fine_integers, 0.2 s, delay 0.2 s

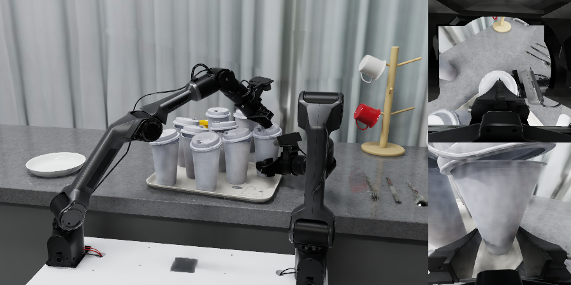R 386 -175 42, 68 70 -24, 72 -70 -1, 65. L 388 -167 170, 47 -56 -69, -76 -65 1, 0. Camera -910 -228 513, 94 16 -30, 17 -99 0
38621,-17522,4240,-19873,-8313,-15511,6527,38797,-16712,17042,23730,-10941,10137,0

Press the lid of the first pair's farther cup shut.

38629,-17531,4242,-19873,-8344,-15519,6150,38521,-16629,14805,24196,-11162,9481,0
